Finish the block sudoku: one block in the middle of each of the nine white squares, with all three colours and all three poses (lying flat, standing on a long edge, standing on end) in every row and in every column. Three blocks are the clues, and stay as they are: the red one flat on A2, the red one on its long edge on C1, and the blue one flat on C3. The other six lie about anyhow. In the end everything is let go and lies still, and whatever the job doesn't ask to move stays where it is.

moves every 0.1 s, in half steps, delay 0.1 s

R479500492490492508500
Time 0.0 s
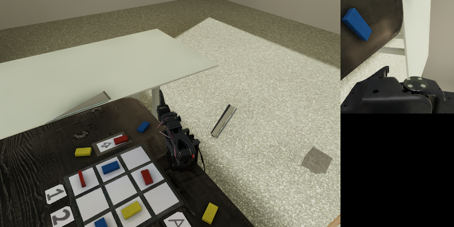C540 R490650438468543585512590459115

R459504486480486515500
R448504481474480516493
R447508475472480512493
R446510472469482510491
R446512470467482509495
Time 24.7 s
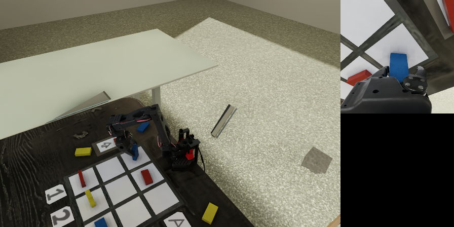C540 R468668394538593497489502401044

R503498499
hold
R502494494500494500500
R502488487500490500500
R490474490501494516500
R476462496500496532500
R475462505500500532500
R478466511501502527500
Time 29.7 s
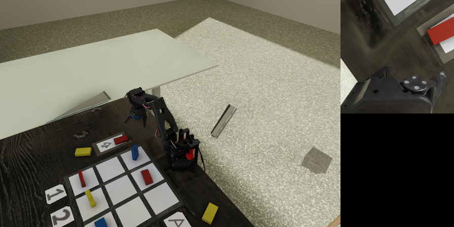C540 R470669432514598484599488509074

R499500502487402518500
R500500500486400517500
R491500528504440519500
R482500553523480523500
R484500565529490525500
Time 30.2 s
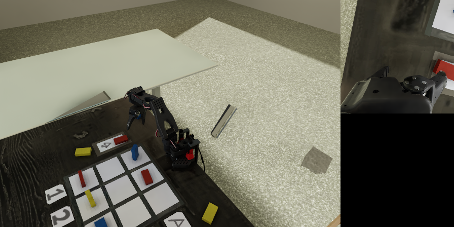C540 R469669435509599489565503576074

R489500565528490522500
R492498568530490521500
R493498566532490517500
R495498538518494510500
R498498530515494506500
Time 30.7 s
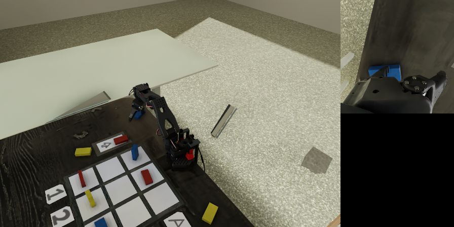C540 R467669451491599513558494581074

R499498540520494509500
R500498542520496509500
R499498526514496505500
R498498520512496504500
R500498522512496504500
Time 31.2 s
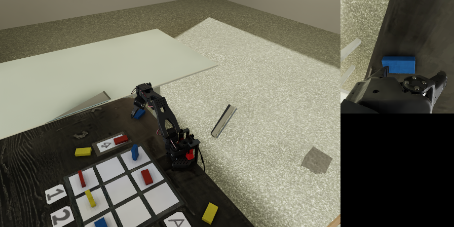C540 R467669459485596525554486583074

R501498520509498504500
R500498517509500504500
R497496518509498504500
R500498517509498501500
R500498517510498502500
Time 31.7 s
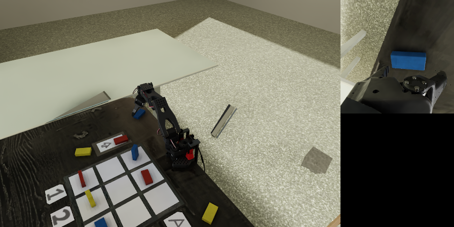C540 R467668463482593533553481583074

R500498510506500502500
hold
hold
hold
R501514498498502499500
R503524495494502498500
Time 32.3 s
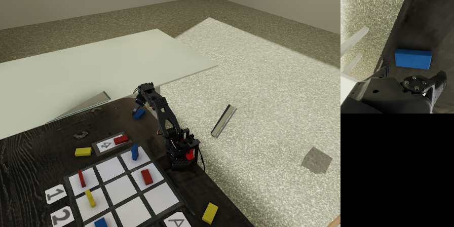C540 R467668465481591536552479582074

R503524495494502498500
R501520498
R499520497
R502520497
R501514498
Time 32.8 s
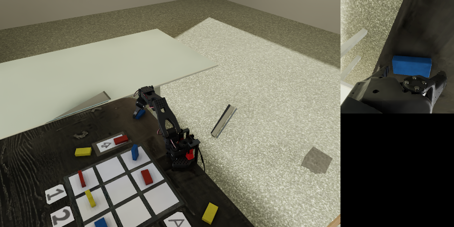C540 R467673465482593534552480583074

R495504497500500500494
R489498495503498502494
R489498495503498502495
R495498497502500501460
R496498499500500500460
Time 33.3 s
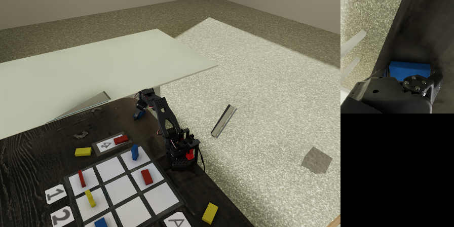C540 R467675464483593533552480583069

R497500498500500500460
R497500498500500500460
R497500498500500500460
R497500498
hold
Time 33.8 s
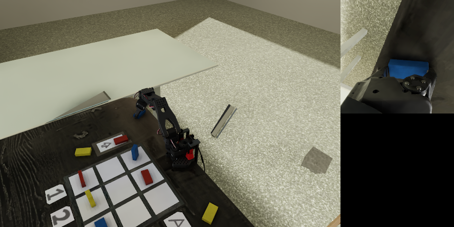C540 R467674465482592535553479583060

hold
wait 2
R491482492498504503490
R481462485498508506490
R465460473500514514490
R452466464501520523490
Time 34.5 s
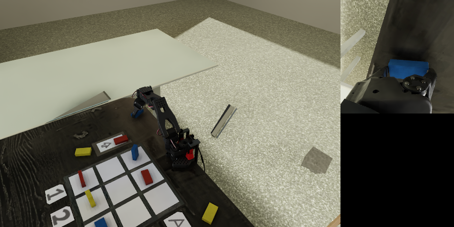C540 R464671462480592533558483580060

R467482474501510516490
R471486472500512514490
R462486457496522524490
R469488464497512518490
R475490463496512517490
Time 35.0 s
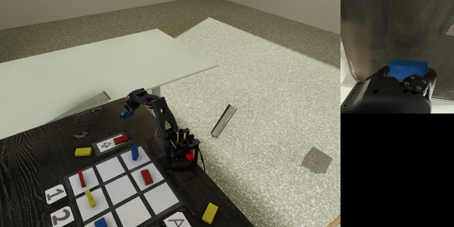C540 R454667452471589534571497570060

R467486453493520524490
R472488463497510518490
R478492465495512518490
R473488452490518525490
R469488442487516525490
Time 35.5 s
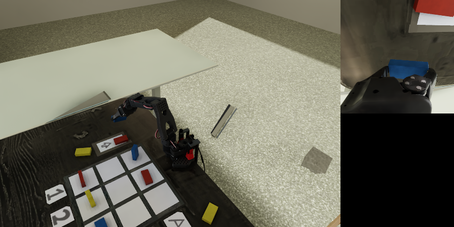C540 R447665441460585534580515558060

R473488445485518526490
R475492441482518526490
R478492441482516526490
R482494441480514525490
R484494443479514527490
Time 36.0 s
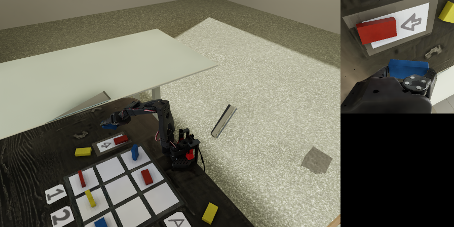C540 R441663425446580527582542538060

R488494440476514524490
R491494440474512523490
R493494444475512522490
R496496446473510518490
R497496449473510518490
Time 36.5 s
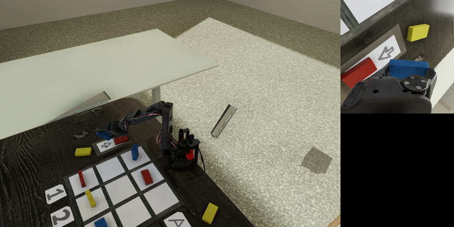C540 R438663409434573517575565514060

R499496448473510518490
R502496448470508516490
R504494449470508516490
R505494450468508514490
R507494451466506513490
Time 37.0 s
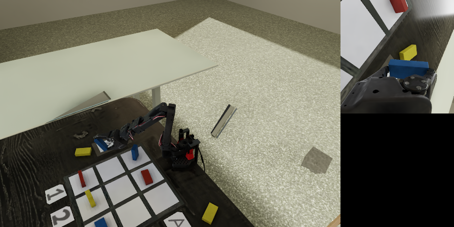C540 R439662395425567503566574486060

R510494451468506512490
R511496452464506509490
R513498453463506508490
R515498454464504507490
R519504455464502502490
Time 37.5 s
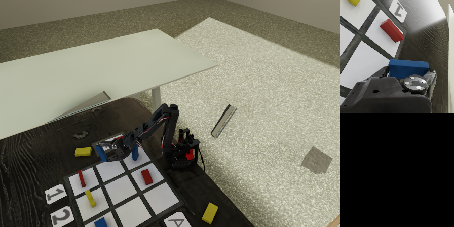C540 R442662382420559487558569457060

R521508456463502501490
R520508460464502499490
R520504465467502499490
R523508467466502496490
R524508466466500496490
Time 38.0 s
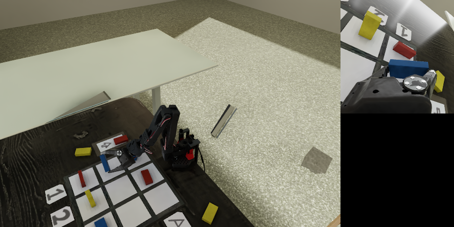C540 R447662372419551472556553436060

R524510466467500494490
R524510468467500492490
R526510469467500492490
R527510472468498490490
R527510475469498488490
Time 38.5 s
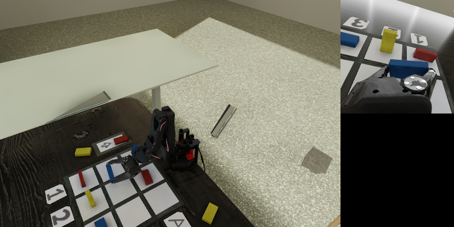C540 R453664363421543456558526422060

R525510478471498489490
R515508486485498494490
R511510488489498495490
R509510487483500496490
R509510487483500496490
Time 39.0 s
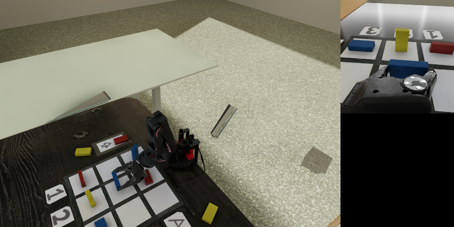C540 R459668358426539445560502420060

R505506489488498499490
R502508494493500500490
R501510496
R499512497
R499512497497500501490
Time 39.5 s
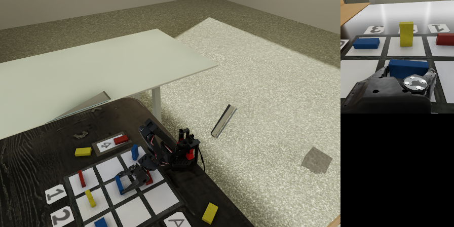C540 R461670356427537442560494421060

R499506497
hold
hold
hold
hold
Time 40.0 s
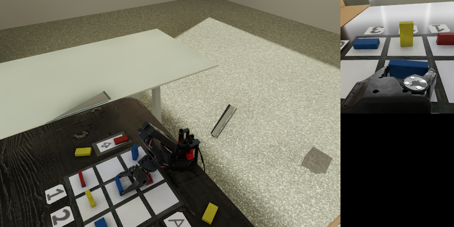C540 R460671356427535442560494421060

hold
hold
R500500500500500500518
R500500500500500500518
R500500500500500500515
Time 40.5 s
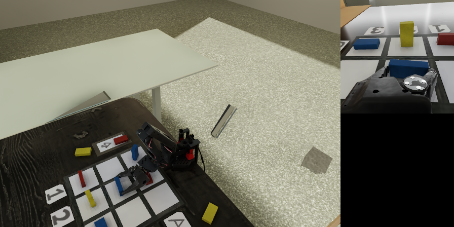C540 R461671356427535441561493421066

hold
hold
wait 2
R506498499501498498500
R511498495502496497500
R498480499505498496500
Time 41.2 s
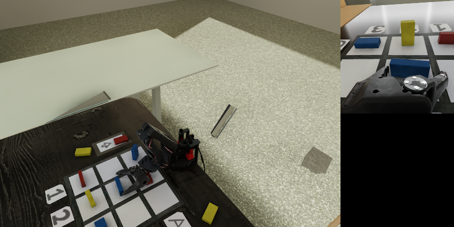C540 R461671355428536441561493421076

R488462504507504497500
R463456511507512500500
R446462518512518496500
R462474513507512500500
R460482519508514498492
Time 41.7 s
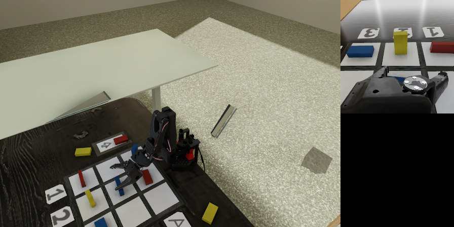C540 R455664356427545448557496418076

R444492532517520490492
R446486528512518496494
R450496533513516492493
R446506543516520484494
R452506537514516488500
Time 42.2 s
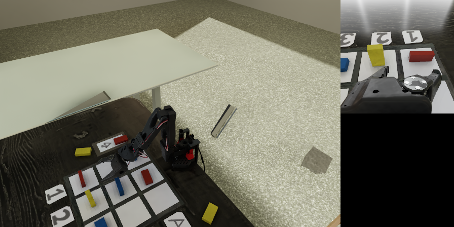C540 R442662363425555464544502410065

R454506541514516488494
R450506551513518485494
R448504554512518486500
R452506555510516485494
R453508557510516485495
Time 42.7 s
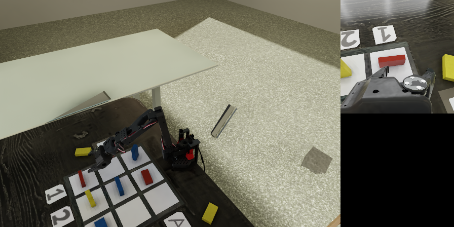C540 R431663372428566480533507406058

R453508557510516485500
R472504537506510492500
R478506538505510493495
R476512549506512487495
R476512552505512489500
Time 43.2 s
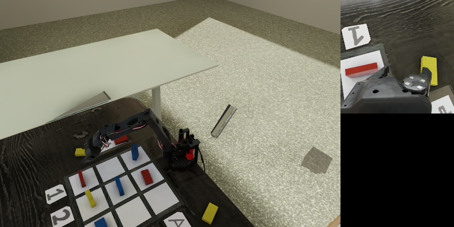C540 R420664385435575493522510403051

R481508541504508491500
R488506531503506492500
R493506527503506495500
R497508525502504494500
R497508525502504494500
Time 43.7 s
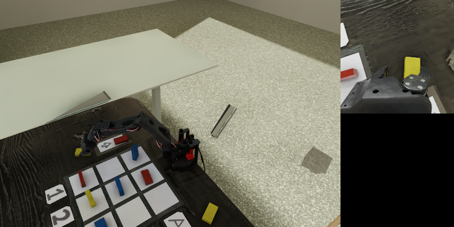C540 R416666392439580499517511402049

R498506520502504497500
R500508522501504496500
R500508522502504494500
R500506522502504494500
R500504517
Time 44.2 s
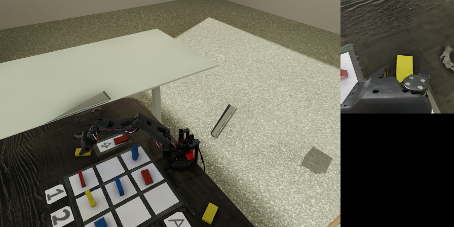C540 R415667396442582501515512402049

R501504513
R502504508
R503504507
R503502507
R503502507
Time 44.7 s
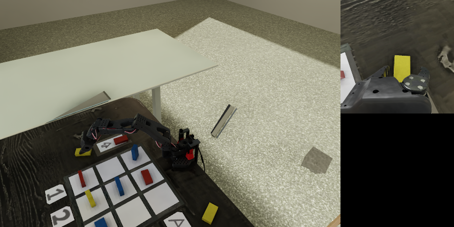C540 R415668397443582502514512402049

R501502506
R502502504
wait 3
R500512500
R499520502
R502524501500502500500
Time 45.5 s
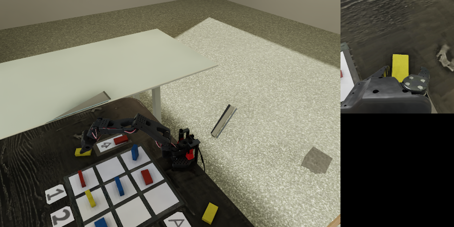C540 R415668398443582502514512402049

R502520501
R501516498
R498516499
R500514500
R498508503499502502490
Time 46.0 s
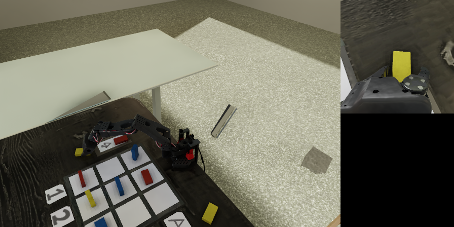C540 R415673398444582502514512402049

R493502507499504504490
R494502505499502504460
R496500502499502504460
R498500499499502502471
R498498499501500503471
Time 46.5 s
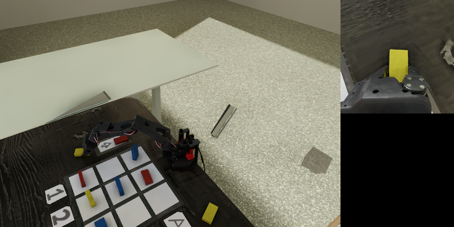C540 R415674399442582503512512402030

R498498499499500502471
hold
hold
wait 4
R511482488499496497490
R520464475501492496490
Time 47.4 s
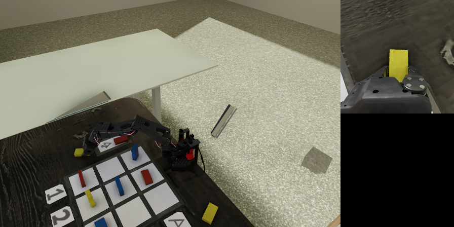C540 R415674399443582503512512401030

R533466462500488500490
R548476453499486502490
R545486460499488502490
R547492464499488502490
R557498464500486500490
